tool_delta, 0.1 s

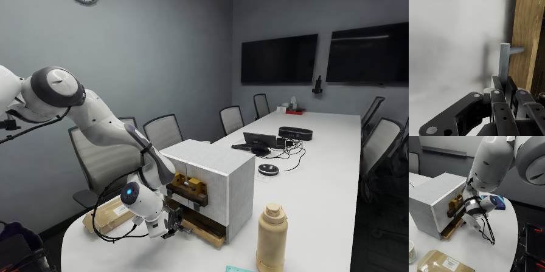R -122 628 690, 35 82 45, 51 -57 64, 11. Camera 664, -1 30 95, 100 3 0

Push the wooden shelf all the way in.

R499520515494499499489
